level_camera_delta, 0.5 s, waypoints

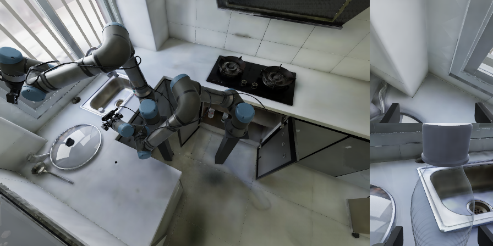R -566 854 559, -70 43 57, 63 -1 77, 87. L -949 597 546, -64 77 -7, -10 0 99, 87. Camera 1698, -3 86 51, 100 4 0

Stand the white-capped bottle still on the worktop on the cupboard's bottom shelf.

R500500500500500500458 L500500500500500500501
